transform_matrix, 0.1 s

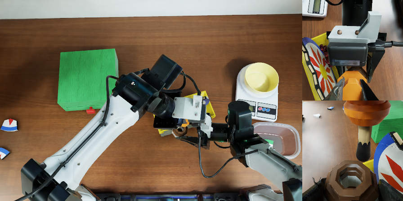R 223 -46 121, 16 94 -30, 99 -17 0, 47. L 228 -42 231, -7 -57 -82, -99 15 -2, 18. Camera 28 40 906, 35 1 -94, -1 -100 -1
right matrix: 0.052 0.986 0.157 0.223 0.294 -0.165 0.941 -0.046 0.954 -0.003 -0.298 0.121; gripper: 0.047
left matrix: -0.133 -0.989 -0.067 0.228 -0.811 0.147 -0.566 -0.042 0.569 -0.021 -0.822 0.231; gripper: 0.018

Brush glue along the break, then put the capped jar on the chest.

right matrix: 0.060 0.985 0.162 0.221 0.298 -0.172 0.939 -0.047 0.953 -0.008 -0.304 0.118; gripper: 0.037
left matrix: 0.194 -0.965 0.174 0.244 -0.788 -0.259 -0.558 0.030 0.584 -0.029 -0.811 0.228; gripper: 0.004
